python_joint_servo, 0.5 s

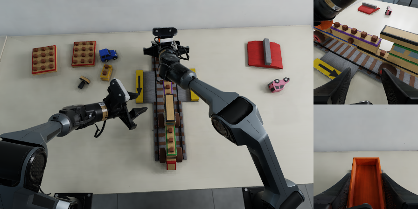R joints 37 141 -114 -63 34 81, 578 -14 115, 86 0 -51, 0 -100 0, 52. L joints -11 99 -38 76 -43 -41, 323 86 119, 42 -76 -50, -88 -48 0, 55. Camera -25 34 827, 43 -1 -90, -3 -100 0
right.servo_j([0.642, 2.457, -1.991, -1.101, 0.591, 1.406])
right.gripper.move(0.052)
left.servo_j([-0.193, 1.721, -0.657, 1.329, -0.753, -0.724])
left.gripper.move(0.055)

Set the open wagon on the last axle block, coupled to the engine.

right.servo_j([0.635, 2.468, -2.007, -1.052, 0.592, 1.360])
right.gripper.move(0.011)
left.gripper.move(0.056)
